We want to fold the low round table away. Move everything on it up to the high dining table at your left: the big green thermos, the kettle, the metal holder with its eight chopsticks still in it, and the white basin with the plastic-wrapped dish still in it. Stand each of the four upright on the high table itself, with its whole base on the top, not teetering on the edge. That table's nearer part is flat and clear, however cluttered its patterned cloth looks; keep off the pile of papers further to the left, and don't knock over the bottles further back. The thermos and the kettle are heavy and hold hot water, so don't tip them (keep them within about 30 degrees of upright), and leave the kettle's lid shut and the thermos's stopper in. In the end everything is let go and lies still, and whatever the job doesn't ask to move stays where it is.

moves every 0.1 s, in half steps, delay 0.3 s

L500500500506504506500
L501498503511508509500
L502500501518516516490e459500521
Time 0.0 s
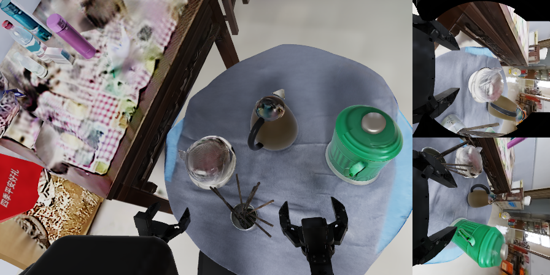C563 R506709284498555583600500503108e507641150 L396742292520560577597500475108e365651177

L501496506526522526490e451504531
L504500505534530533482
L506498506539534536486
L500502504540534539481
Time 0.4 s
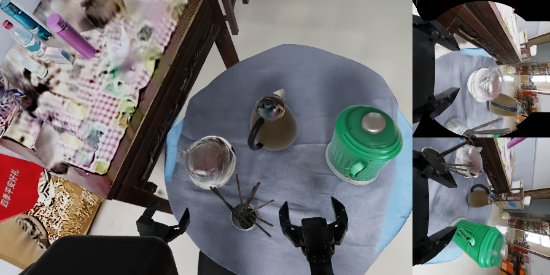C563 R506709284498555583600500503108e507641150 L395741293520553582594513468105e361651179

L500500507541534537487
L502498508542534538482
L499498509541534540487
L499498509541534540482
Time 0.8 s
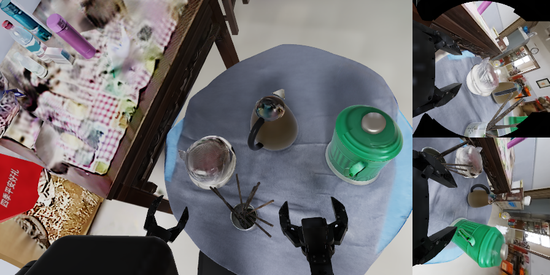C563 R506709284498555583600500503108e507641150 L396739294529535589577547457085e355654187

L498496511542534538487
L500496512542534538482
L500496512541534540487
L500496512540532539482
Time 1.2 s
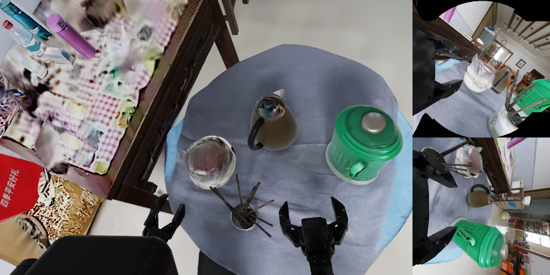C563 R506709284498555583600500503108e507641150 L397738295546515587543582463063e350658200

L500496512539530536487
L501496510532524529487
L500498507526520523492
L500498504517514515493
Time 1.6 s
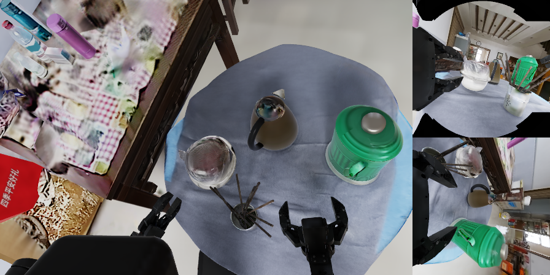C563 R506709284498555583600500503108e507641150 L397737296562506579515597481046e346660209

L500500504508508510500
L499500502504504505500
hold
hold
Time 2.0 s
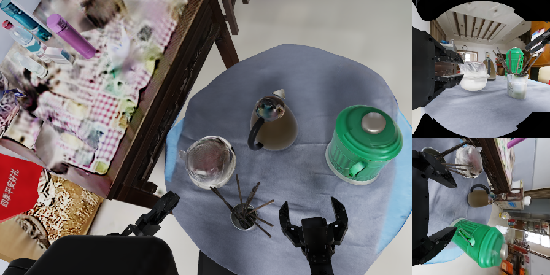C563 R506709284498555583600500503108e507641150 L397737297571504571498600497035e345660214

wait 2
L509510508
L518522516
L538538530
L547550538
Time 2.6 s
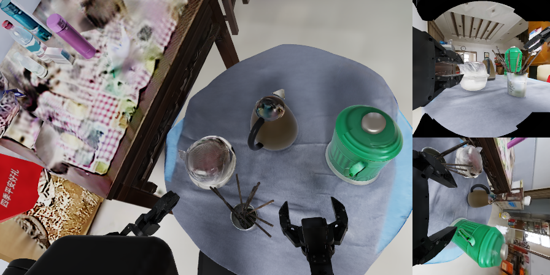C563 R506709284498555583600500503108e507641150 L397737298571504570497600497034e346661216

L549538542
L545524544
L538510537
L534502533
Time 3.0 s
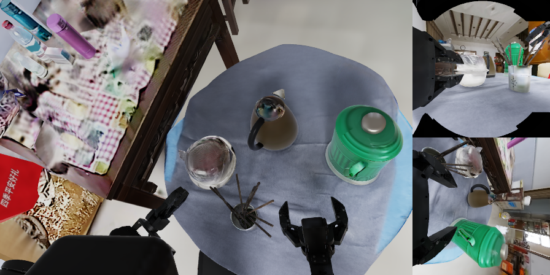C563 R506709284498555583600500503108e507641150 L405746304571504570497600497034e353666223

L524502522
L520502517
L511502509500500500466
L505500503501500498466
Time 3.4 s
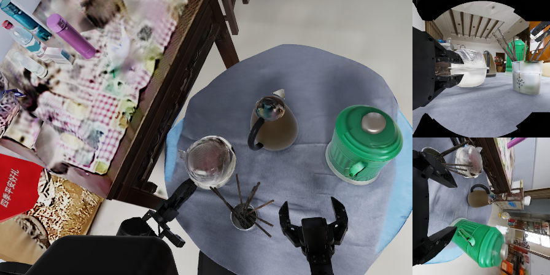C563 R506709284498555583600500503108e507641150 L411747310571503570497600498034e359669229

L504500500501500498475
L506500501500500500493
L504500500498500499492
L504500500498500499492
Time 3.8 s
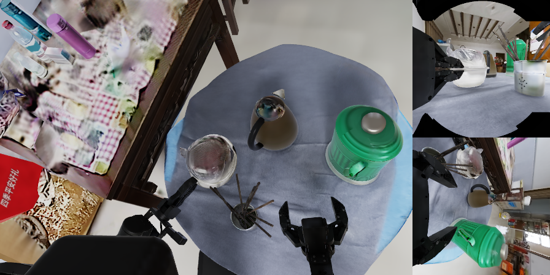C563 R506709284498555583600500503108e507641150 L412747311571503570498600498008e360670230

L501492498
L501484498
L498474499
L498466503
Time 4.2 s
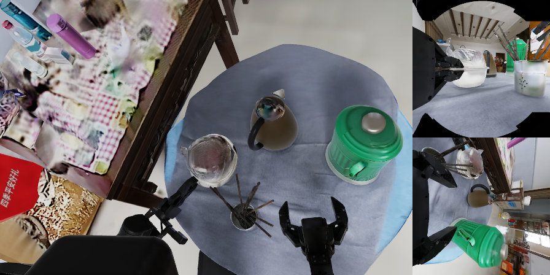C563 R506709284498555583600500503108e507641150 L412747312571504570497600497008e360670230

L498470503
L497476501
L498486503
L497490505
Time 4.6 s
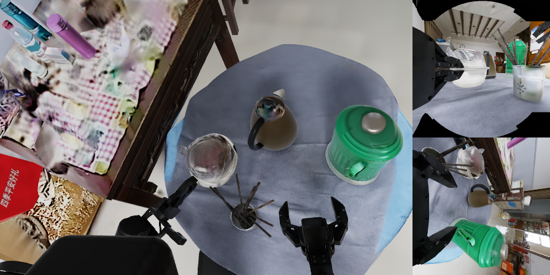C563 R506709284498555583600500503108e507641150 L413743311571504570497600497008e356668226

L497494505
L497494505
L497494505
L497492505
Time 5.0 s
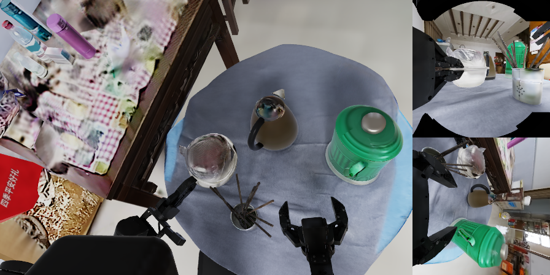C563 R506709284498555583600500503108e507641150 L413742311571504570497600496008e355667224

L497494505
L499496502
hold
hold
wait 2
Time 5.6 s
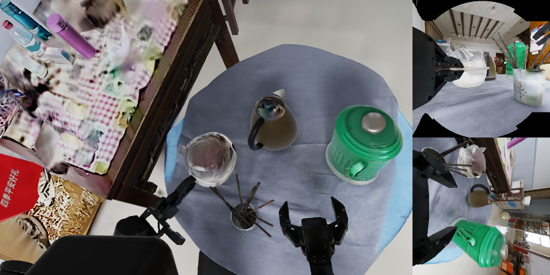C563 R506709284498555583600500503108e507641150 L413741311571503570498600497008e355667224

L500490507500498500492
L501480514500494500492
L502460527502490501492
L505446534500488500492
L508424545501486498492
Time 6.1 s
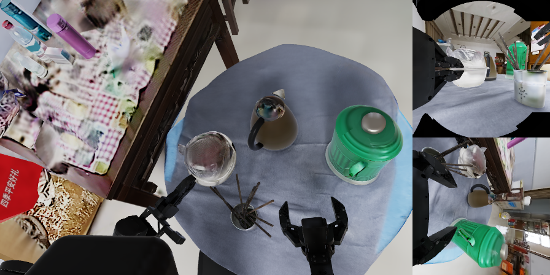C563 R506709284498555583600500503108e507641150 L413739313570504572498600497008e354667222

L508412552503482499492
L508402559504480498492
L510398560502480497492
L508398564501478498492
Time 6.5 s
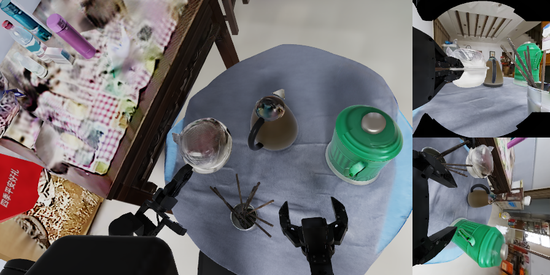C563 R506709284498555583600500503108e507641150 L413726323561505579497600496008e352665216

L506398567503476499492
L499404574504476498492
L492410582504474498492
L477420591504472498492
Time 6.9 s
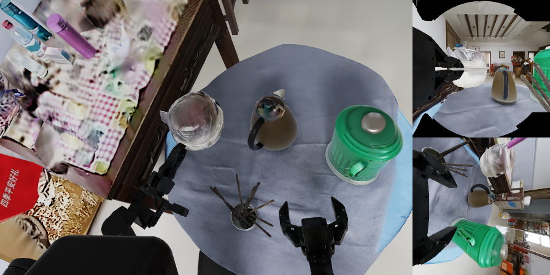C563 R506709284498555583600500503108e507641150 L414707336547505588497600496008e354665211

L472424595504470498492
L461440601503470499492
L458448603504470498492
L448466604503470499492
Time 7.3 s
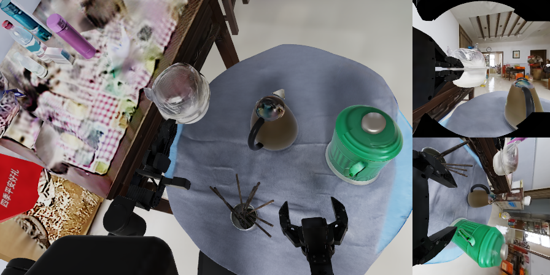C563 R506709284498555583600500503108e507641150 L409693353528505596498600495008e362669215

L443478604503470499492e526508591
L437488602502470501492e517500598
L441492600503472502492
L441494600502472501492
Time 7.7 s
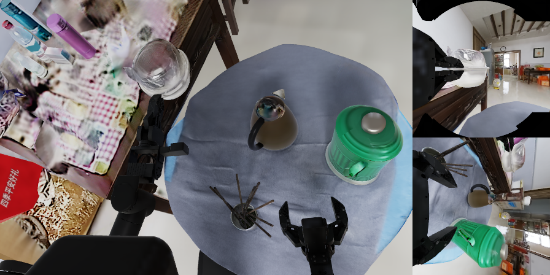C563 R506709284498555583600500503108e507641150 L398688374506505600501600495008e371673228

L441494600502472501492
L440496594503474499492e525470607
L446502587503476499492e521460607
L464512567501484506492
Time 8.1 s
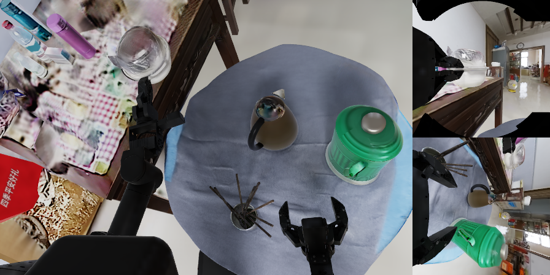C563 R506709284498555583600500503108e507641150 L384689393485505599501600495008e377671247

L480520548501490503492
L495528527
L499524513
L503516507
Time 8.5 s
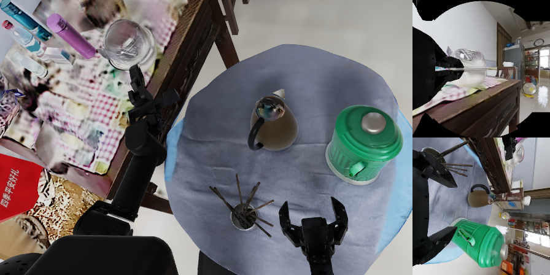C563 R506709284498555583600500503108e507641150 L374693406472504596501600496008e382666263

L505514503e496488518
L507508504e493490515
L508506502
L504504500
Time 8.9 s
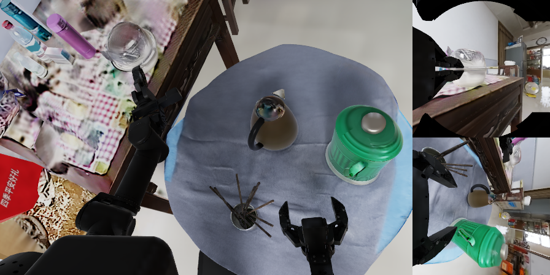C563 R506709284498555583600500503108e507641150 L374697407471504596502600497008e385663268

L504504500
L504504500
L506504499
L504504500
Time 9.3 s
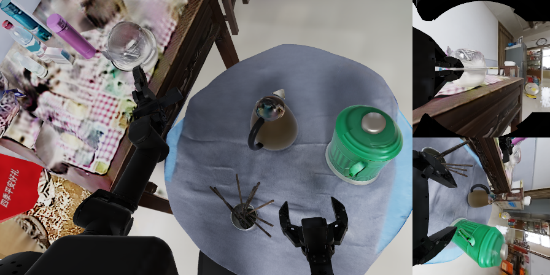C563 R506709284498555583600500503108e507641150 L374697408471503596501600497008e384662269

L504504500
L503504499
L503504499
hold
L503502499500500500526
L503502499500500500526
L501502498500500500522
L496498500502498501509
L496498500
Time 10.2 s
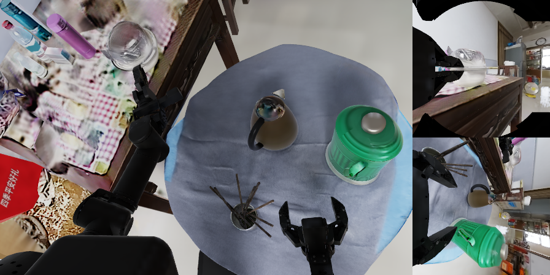C563 R506709284498555583600500503108e507641150 L375698408472504596501600497025e384662269

hold
L497496501
L497496501
L505496484
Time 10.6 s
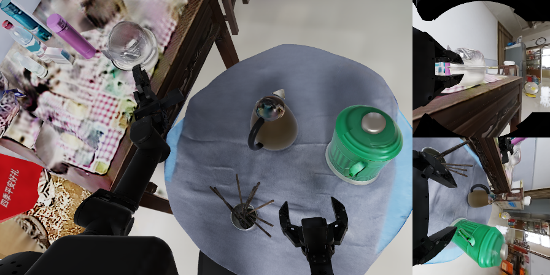C563 R506709284498555583600500503108e507641150 L375698408472503596501600497033e384663269

L510496469
Re543496503 L522506438500498493500
Re555494506 L531506416501498487500
R499496497508498510500 L548508419508494472500e499530433
R504492498514500523500 L552512431511488460500e519520453
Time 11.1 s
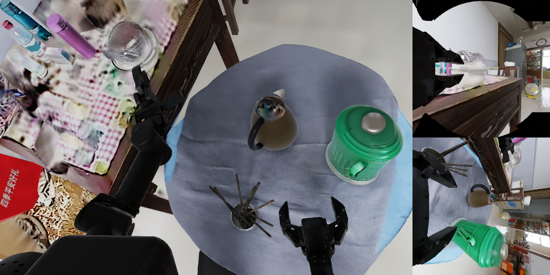C563 R507709284498555583600501502108e508641150 L376696402470503595503600498033e384666263

R520494491518504535500e538480495 L572506441514488447500
R528488493522508544500e544484501 L576508438517484438500
R539488494512512552489 L577512432513482433505
R548482499506518563489 L580516427509482433505e510508469
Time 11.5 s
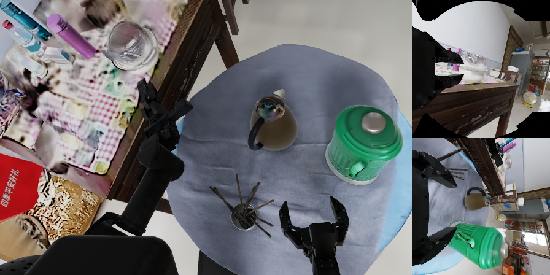C563 R506706285490547588599513504108e512639150 L385697389465504594525597505033e385671253

R559476511483524555479 L598510422502488436506
R564480518458526545484e581476513 L607510418495492436500
R551470527447518529479e612486536 L614516410485498437505
R544478527437512518486 L618518411479504442500
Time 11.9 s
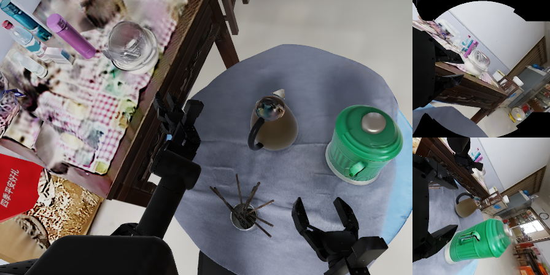C563 R514703284484537591582556492096e520637151 L403700373457518589570568520037e394673244

R540476534440508510481 L617522410469510451505
R525478527461502502487 L568512448481508474500
R525480527458502500492 L565508451481510477500
R526494518437506503488 L598526424461522471500e494498517
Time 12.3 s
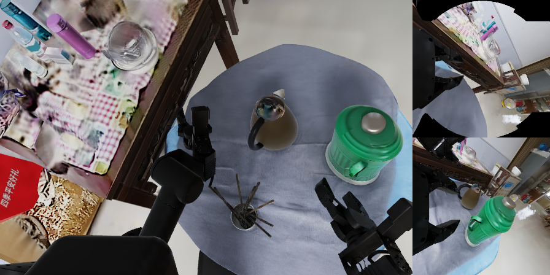C563 R522700287485565574568561460076e535636158 L424704357469545584591539513042e394674239

R537482532434502500490 L614526415452532471500
R531486526444500499488 L597518430454536479505
R531488519454500495492 L588520437454538483505
R522494506467498496494 L564516457464532490505
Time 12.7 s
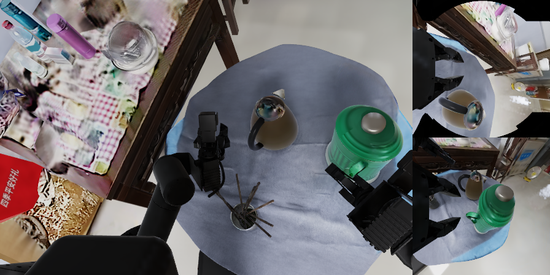C563 R528698292484590541562541434060e557636183 L447710339496572569598516489044e395674241

R521494501478498494500e536432560 L545512473474524496500
R514498490486500496500e522448533 L522506488487512499500e497488536
R515498488491498495500 L506502499
R509502485490500496500 L496504502
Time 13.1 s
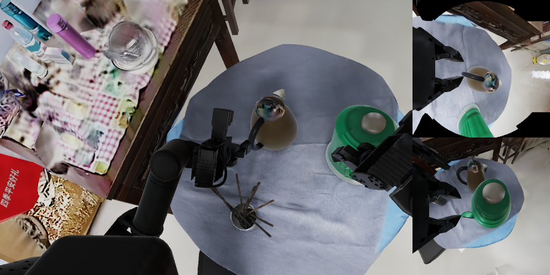C563 R530696296483596522562527426052e569627203 L462713328517588545593500464049e395671251

R508500484491500495500
R509498485493500496500
R506500490
R502502492
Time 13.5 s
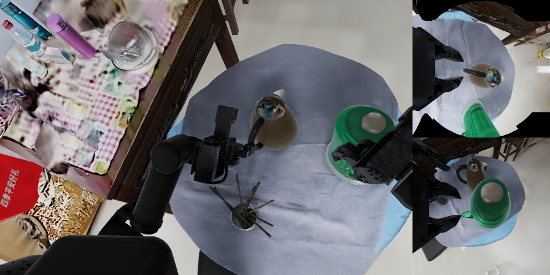C563 R532696296485597520562525426051e571623206 L463713328518588544593500462049e395670254

R502500497
hold
hold
hold
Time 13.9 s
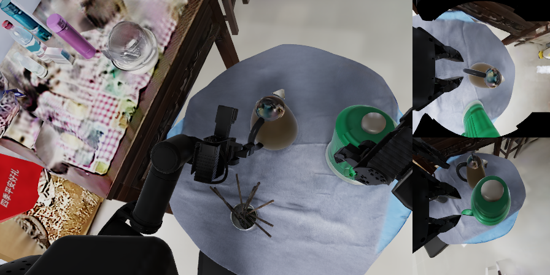C563 R532696295485597518563523426051e571622206 L463714328518588543593500462049e395670254

hold
R503514499498500496500 L506512509496508502500
R506526499494500494500 L515524518492514505500
R507548500492502490500 L524540538490524508500
R511564502490504486500 L535552550486534510500e495426622
R506574506488502488500e480552532 L525556551488528512500e498420614
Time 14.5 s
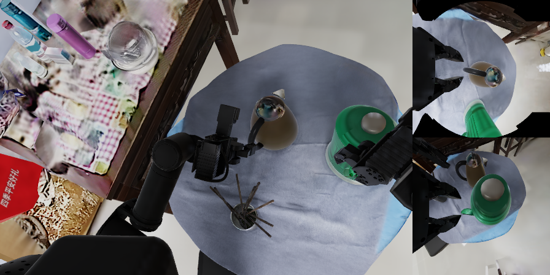C563 R532698294487598517563521425051e571622207 L464716329519589541591499459049e395668258

R505578515492502490500e476554535 L512556552495520511500
R512566519495502492500 L512556533499510506500
R511556521497500498500 L512552522
R512534522 L511540509e515480518
